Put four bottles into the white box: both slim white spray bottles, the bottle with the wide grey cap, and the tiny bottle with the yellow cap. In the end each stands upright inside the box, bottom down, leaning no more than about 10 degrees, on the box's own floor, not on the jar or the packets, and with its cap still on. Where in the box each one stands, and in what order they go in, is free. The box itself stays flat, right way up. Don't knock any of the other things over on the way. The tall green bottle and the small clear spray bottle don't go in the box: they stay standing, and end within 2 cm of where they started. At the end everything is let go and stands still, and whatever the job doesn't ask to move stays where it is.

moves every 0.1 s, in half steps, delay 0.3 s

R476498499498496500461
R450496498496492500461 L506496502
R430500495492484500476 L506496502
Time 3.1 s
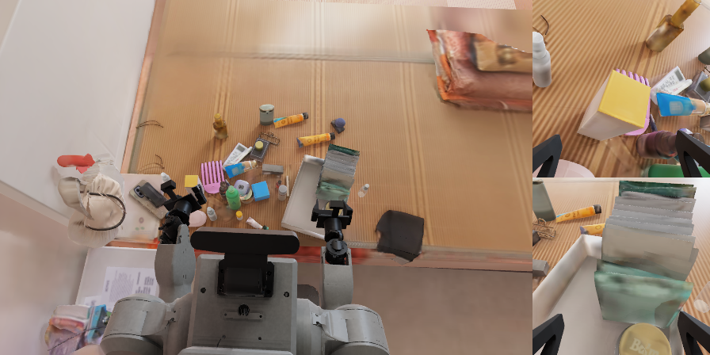C568 R556811354504540592600500495090e542795196 L431806362501561580589462527089e438800214

R424504494490476500500 L502494502
R436508495490476498500 L502496502
R436510495490476498500 L504496502
R430510495490474498500 L504496502
R432508493490474498500 L504496502
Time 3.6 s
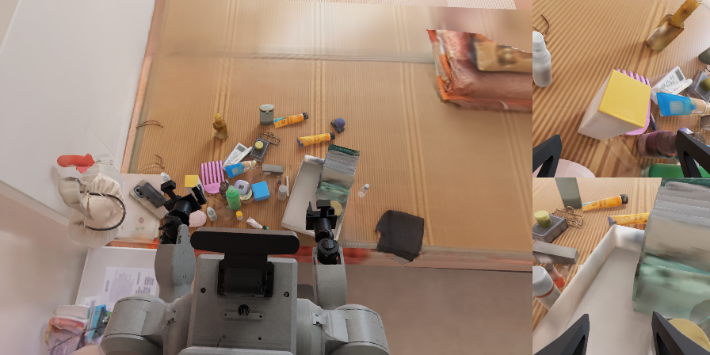C568 R542813352492547588600500509049e545795196 L431806361501561580589462527089e438800213

R436510493490476496500 L504496502
R432512493490474494500 L502496502
R430512491492474496500e543506528 L502496502
R434514493494474496500 L502496502
R433520489492474494500
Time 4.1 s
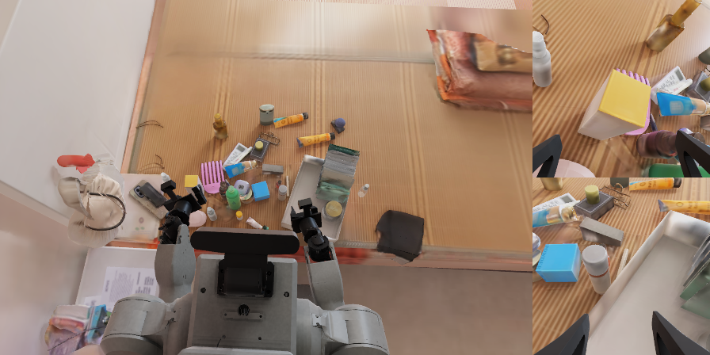C568 R524815350474555579595501530049e554796200 L431806361501561580589462527089e438800213

R431520489492474494500
R433518491494474496500
R433522489494474496500
R433522487494474494500
R435522487494476494500
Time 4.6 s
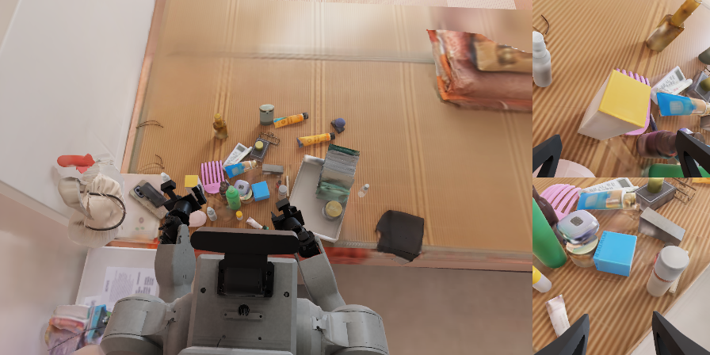C568 R506819348459561568586501551049e562798208 L431806362501561580589462527089e438800213

R448518493496478494500
R458516494498482496500
R466514496498486496500
R478512497498492498500
R480510495498494498500
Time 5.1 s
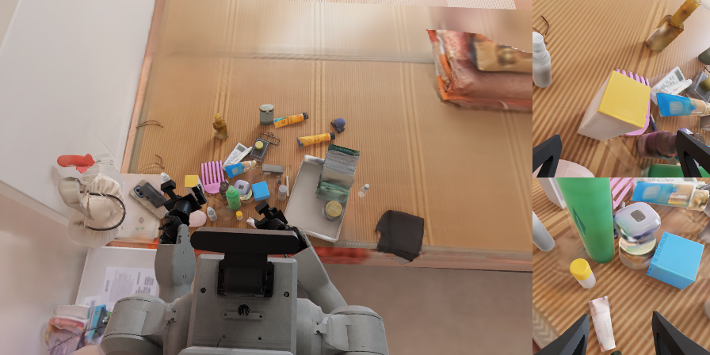C568 R491823345449565556574500567049e566800216 L431806362501560580589462527089e438800214

R480510493
R478510493498494500500
R482508495
R484506497e488504503
R488504499
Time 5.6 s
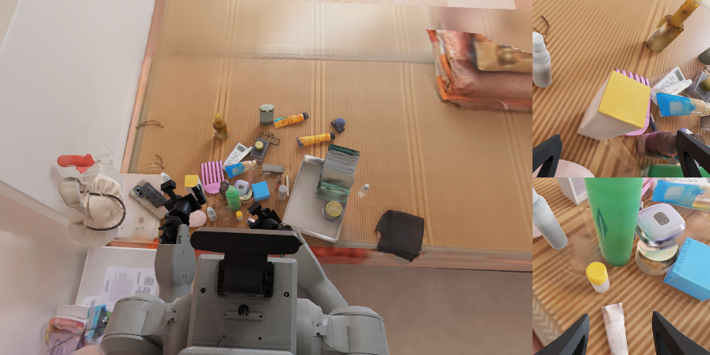C568 R486826343447567553571500571049e567801220 L431806362501560580589462527089e438800214

R484506495
R482508495
R484508495498496500500
R490504496
Re490502496
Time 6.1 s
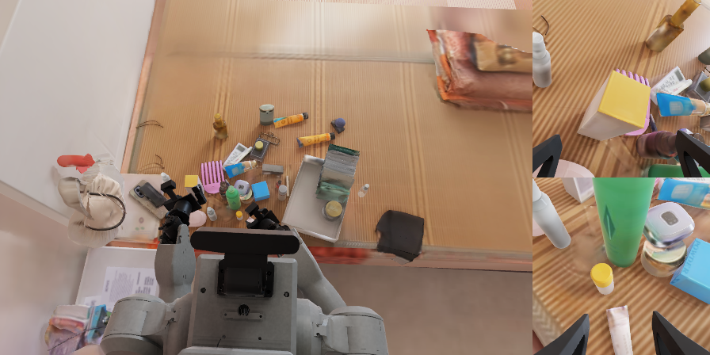C568 R484827343447567552570499571049e566801221 L431806362501560580589462527089e438800214

Re490502494
R496502498
R496500498
R496502498
R496502498
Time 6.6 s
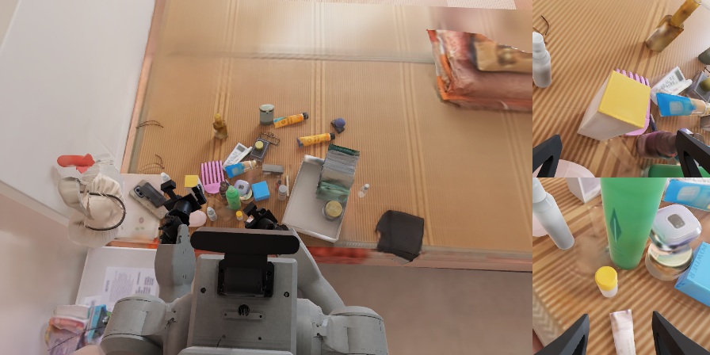C568 R483827344447567552569499572049e565801221 L431806362501560580589462527089e438800214

R496502496
R494502496
R494502496
R496502498
R496502498
R496502498
R496500498
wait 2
R482512501
R466522502
R454534510
R457538524
R469532530
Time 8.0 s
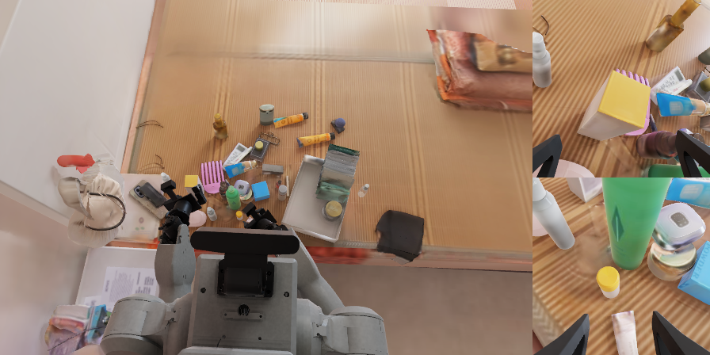C568 R480830343447568551569500572049e562802222 L431806362501560580589462527089e438800214

R477522525e467506516
R485514517e472504507
R485508511
R492508508
R496508506
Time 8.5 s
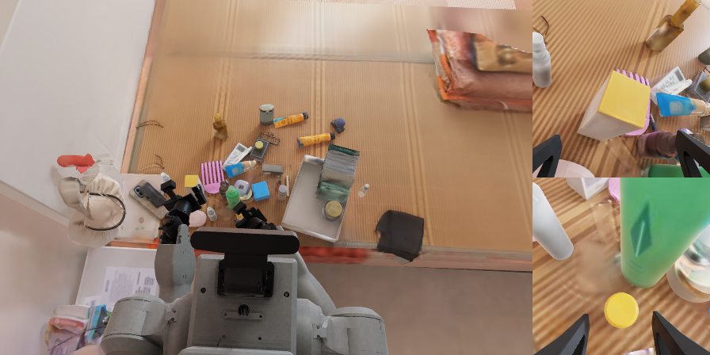C568 R472837348446567551569500573049e555804225 L431806362501560580589462527089e438800214

R498502504502500500460
R498498502502500500460
R500500500500500500465
R500500500500500500478
R500500500500500500478
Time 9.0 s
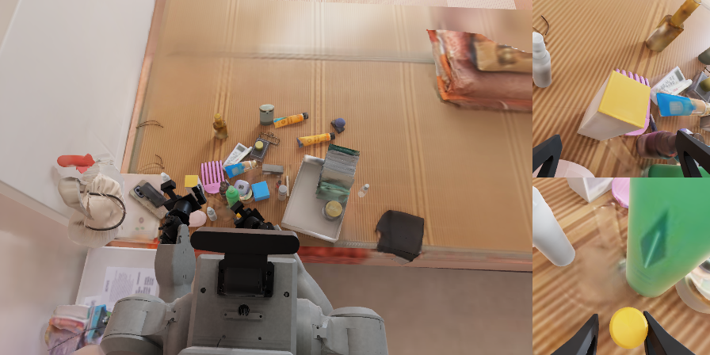C568 R471839348446567551569500573022e553804226 L431806362501560580589462527089e438800214

R500500500500500500478
R500484500
R500470500
R500452502
R502440502
R518448503502494500490
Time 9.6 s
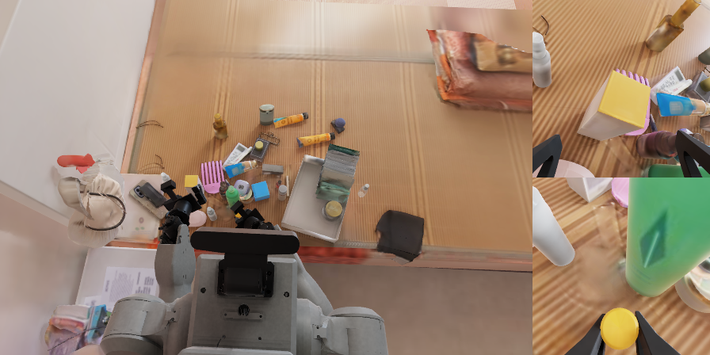C568 R471837348447568551569500572022e554804226 L431806362501560580589462527089e438800214

R530460505502488500490
R530484505502492496490e527498511
R520498505e504500500
hold
R488498493
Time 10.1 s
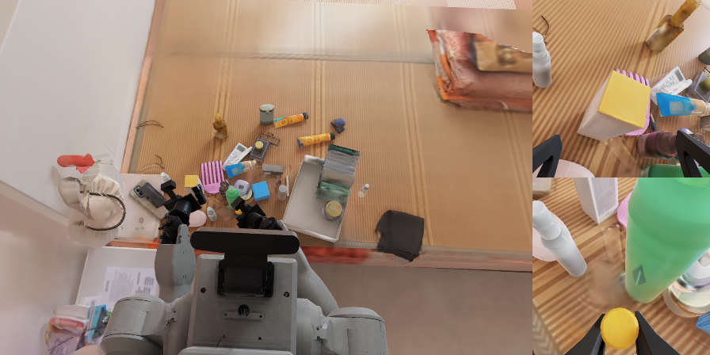C568 R476827349444567549565499576022e557804228 L431806362501560580589462527089e438800214

R494498496
hold
hold
R522486499498492502490
R548472500498484500490
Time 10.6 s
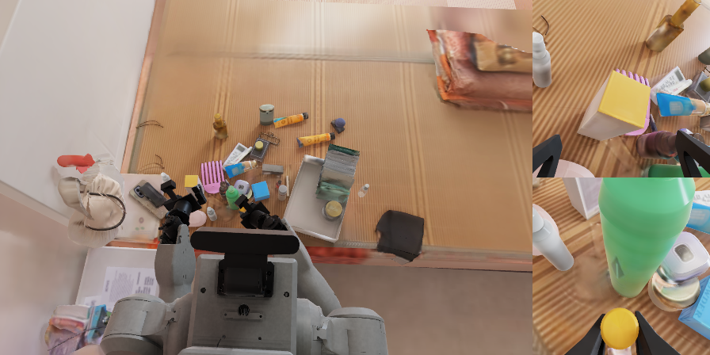C568 R476826350445567550566498575022e561803230 L431806362501560580589462527089e438800214

R574470504502480496490
R591472518506482494490
R582472508502480496490
R550484502500486498490
R552488503502486498490e549482512
R560482501502482500490e557478513
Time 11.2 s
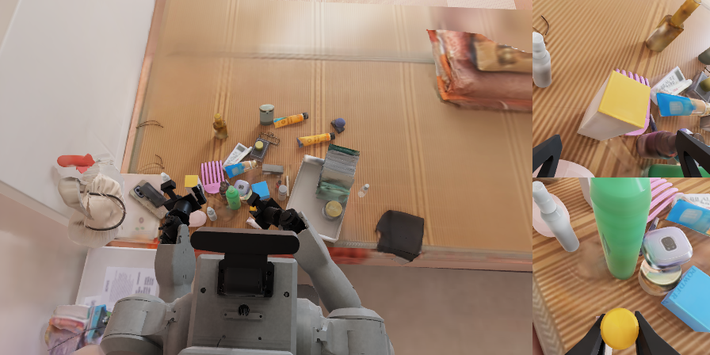C568 R489820349437568538552501585022e575800234 L431806362501560580589462527089e438800214

R574482500502482498490
R560490505502490494490
R556492505502488496490
R560490497500482500490
R576492498500482500490
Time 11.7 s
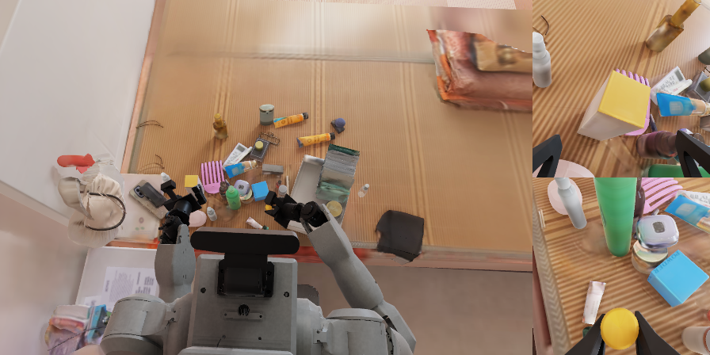C568 R504816349434568530541499591022e590795238 L431806362501560580589462527089e438800214

R567498509502492496490
R556510503500488496490
R558520495500482500490
R566520501500484500490
R559544509500488496490
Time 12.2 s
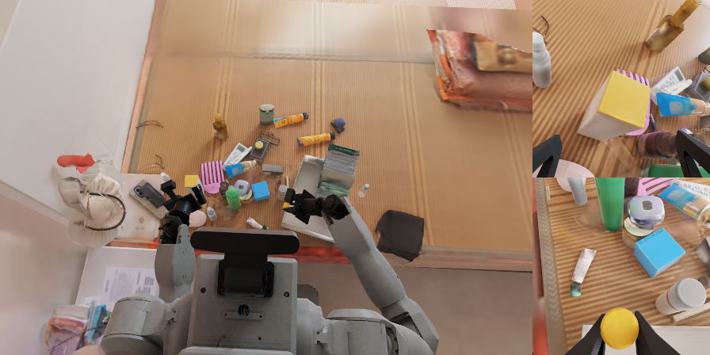C568 R516814349429567521528500596022e602788241 L431806362501560580589462527089e438800214

R530562505500486498490
R514560503500490500490
R504550502
R500542504
R496538502
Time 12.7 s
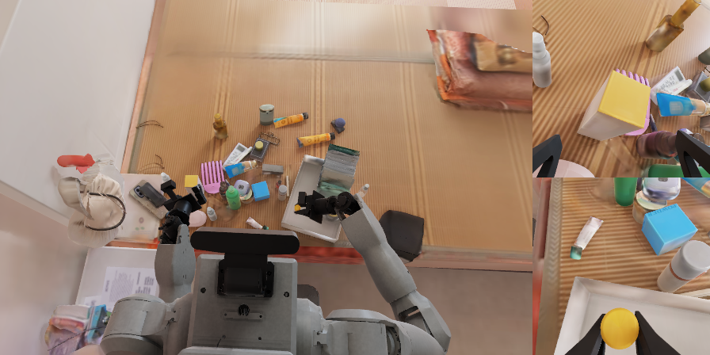C568 R526825349427567511515500599022e607784242 L431806362501560580589462527089e438800214

R496530502
R500520504
R500516504
R500514504
R500516504
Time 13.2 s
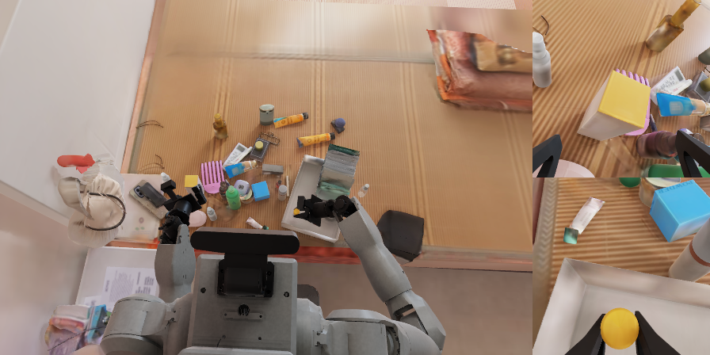C568 R526833349426567510514501599022e605786242 L431806362501560580589462527089e438800214

R500514502
R502510502
R502510502
R500514502
R500510502
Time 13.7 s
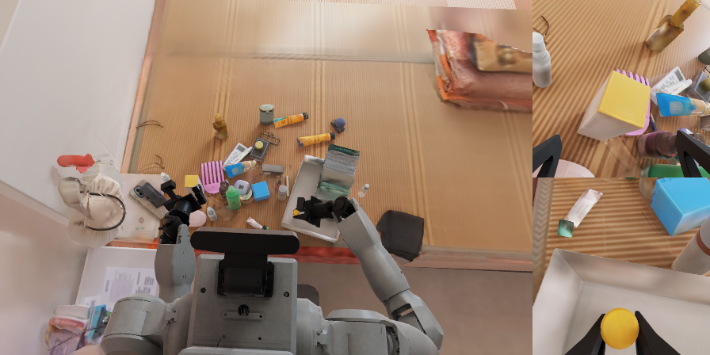C568 R526836349426567510514500599022e604787242 L431806362501560580589462527089e438800214

R500504502
hold
hold
hold
hold
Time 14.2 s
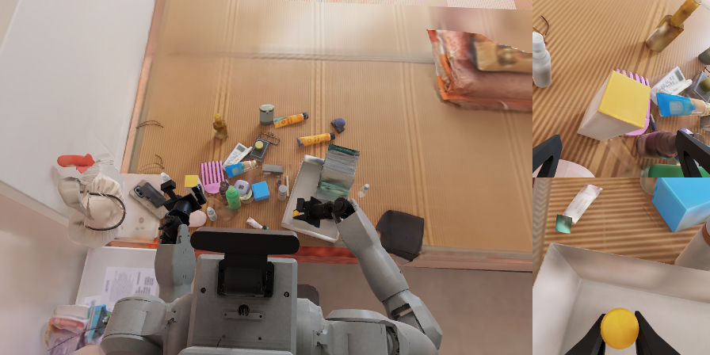C568 R526838349426567510514500599022e603787243 L431806362501560580589462527089e438800214

R500500502500498500519
R500500500500498500519
R500500500500500500516
hold
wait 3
R506478498
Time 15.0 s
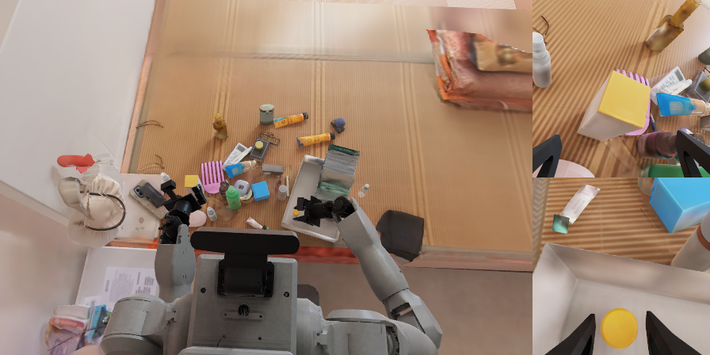C568 R526838350426567510514500599040e604787243 L431806362501560580589462527089e438800214

R510456500
R512434505499500486511
R521426511497500472511
R510428534498502466506
R504452536501504478500
R496456546499506478500
R488472543495512474500
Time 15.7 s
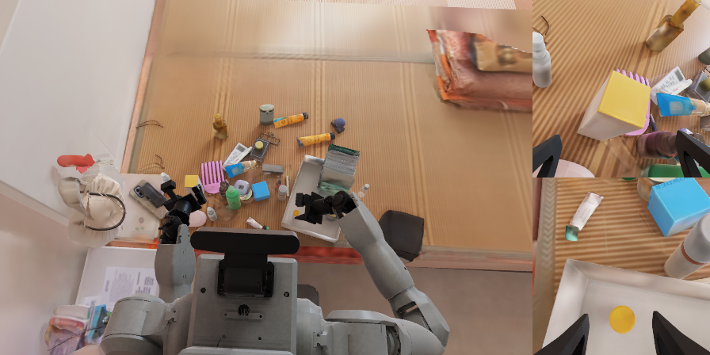C568 R528825351438578509515501599050e608784248 L431806362501560580589462527089e438800214

R478476547495514476500
R479470555501512484500
R486478539502508490500
R485490523498506492500
R485498515496506492500
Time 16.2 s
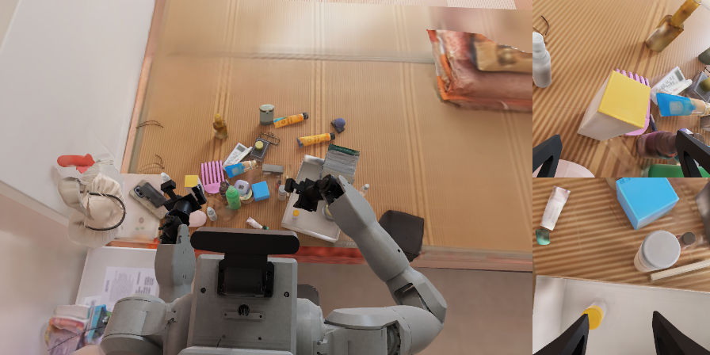C568 R525819361455588512525500597050e607782262 L431806362501560580589462527089e438800214

R485498513498506494500e473514517
R487494513500506494500e473516511
R485496511500506496500
R484498507
R486500509498502498500
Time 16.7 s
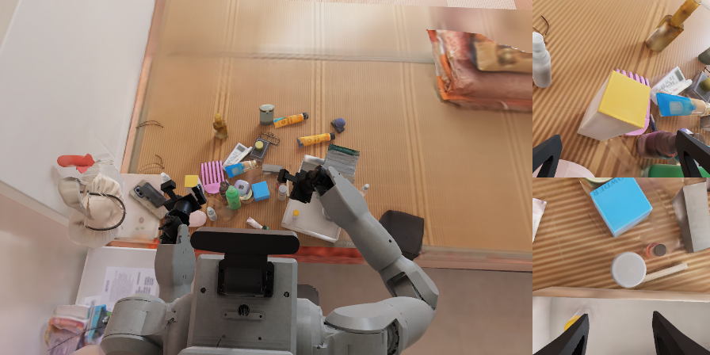C568 R523817366462591513531499595050e603783269 L431806362501560580589462527089e438800214

R492500506
R496498504e482514497
Re484512493
R494500500
R496506494
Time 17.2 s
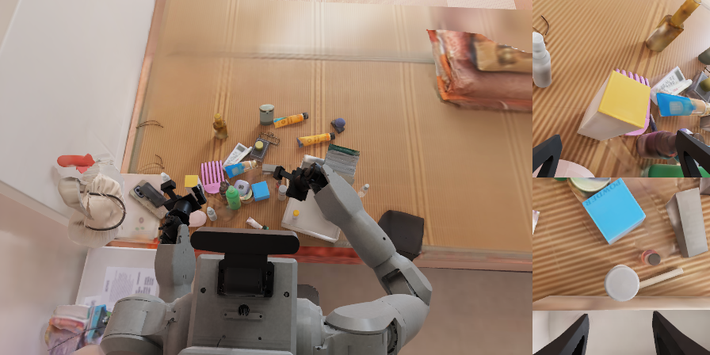C568 R521817367464592513532499595050e600785272 L431806362501560580589462527089e438800214

R500504496
hold
hold
hold
R492518500
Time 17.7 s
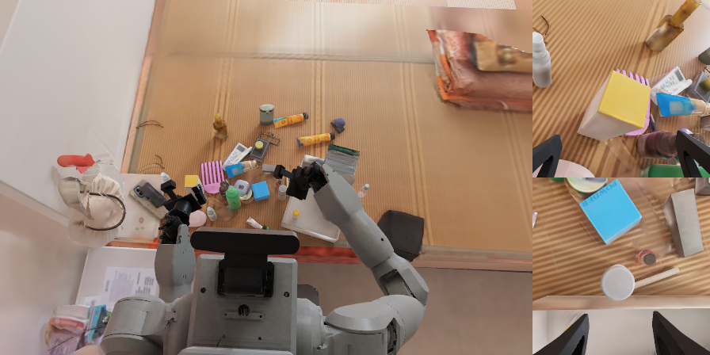C568 R520816368464592513533499595050e597787271 L431806362501560580589462527089e438800214

R482536501
R474552501
R468556502e447534485
R476544505e447532485
R476534501
R484522499
R492514504
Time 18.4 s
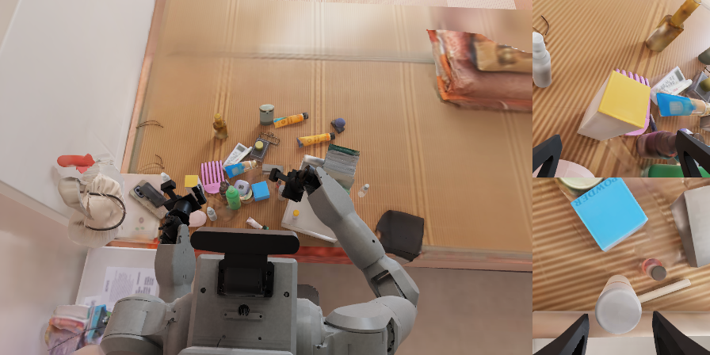C568 R516828369465593514533498595050e591790270 L431806362501560580589462527089e438800214

R496510504e473514489
R498508504e469516487
R490502502500500502460
R490504492498498502460
R498502498500500500465
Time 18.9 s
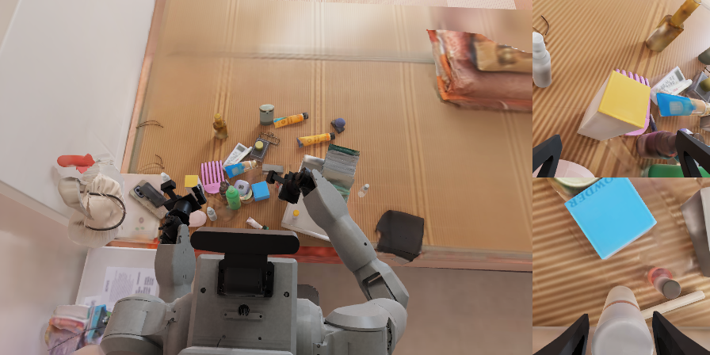C568 R515831371465592515533498594050e586794268 L431806362501560580589462527089e438800214

R502502500500500500469
R502502498500500500469
R502502498500500500469
R500480498
R500456498
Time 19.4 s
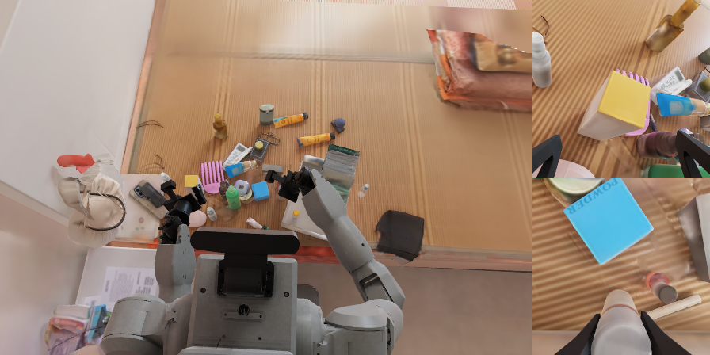C568 R514831370464592514532499595031e584794268 L431806362501560580589462527089e438800214

R502436500500494502490
R506426506504490502490e511490519
R509448512504494502490e503496512
R502480510
hold
hold
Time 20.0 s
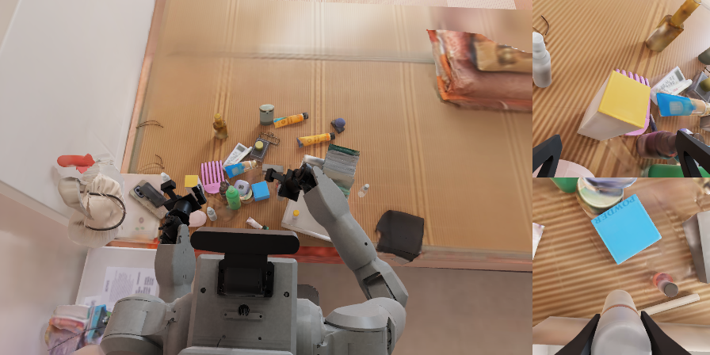C568 R514820369462592511528500596031e586793269 L431806362501560580589462527089e438800214

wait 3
R504472492502490502490
R507444486502482504490
R528430465502474504490
R556428455504472502490
R570460451502476498490
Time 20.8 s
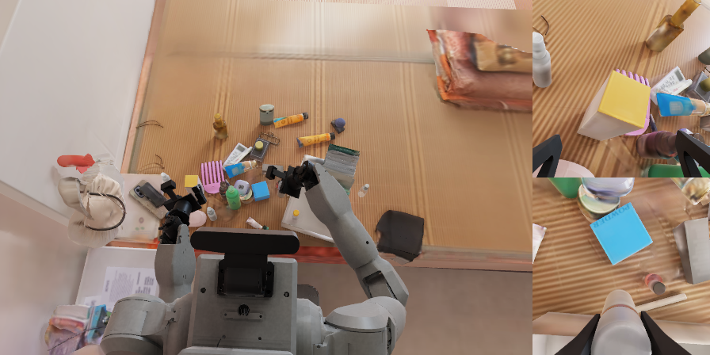C568 R512816366458590507521502598031e589791270 L431806362501560580589462527089e438800214

R570496453502482494490e589450472
R564514447498482492490e591446468
R548512462500488492490e569454481
R553514475502494494490
R557526473502492494490
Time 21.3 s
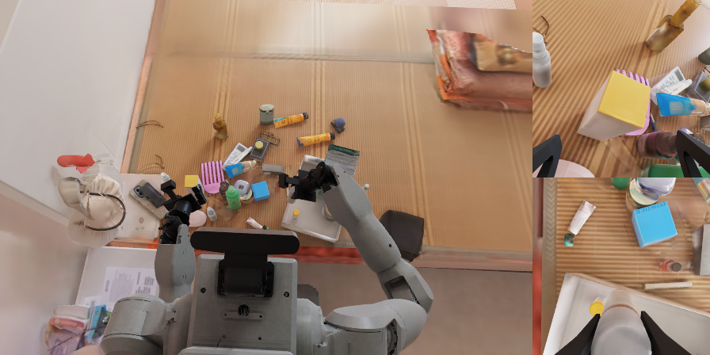C568 R524807354457590499499501600031e603784267 L431806362501560580589462527089e438800214

R558532465500490494490e554460461
R543528470498496494490e547462474
R547530480
R549538484
R551546478
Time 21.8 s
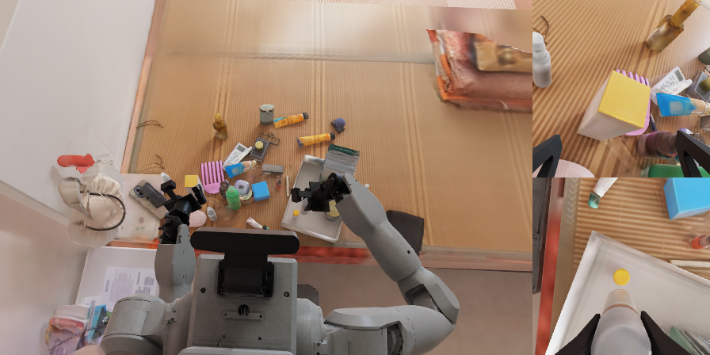C568 R536814346462592496492502600031e615776259 L431806362501560580589462527089e438800214

R539542476
R527538483
R522532493
R520528497
R516524497
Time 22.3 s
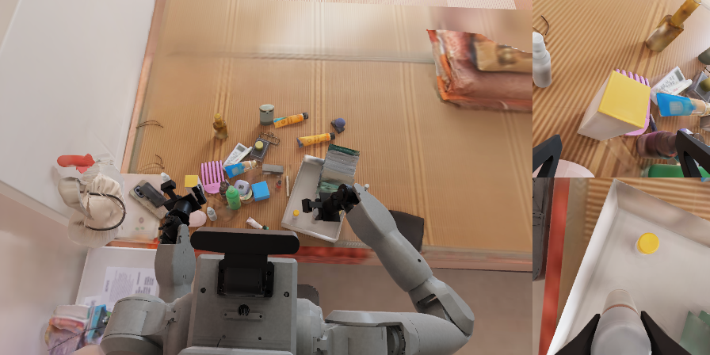C568 R545823342462592496492501600031e620772251 L431806362501560580589462527089e438800214

R514516499
R510514500
R506514502
R504514504
R504514502
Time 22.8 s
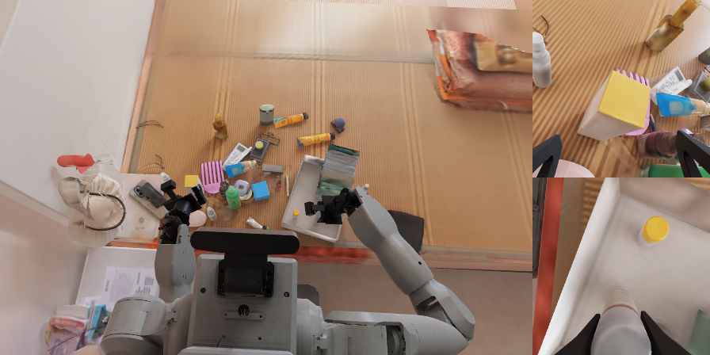C568 R547827342461592497492500600031e620772249 L431806362501560580589462527089e438800214

R502510502
R502510500
R500514500
R502510502
R500504502
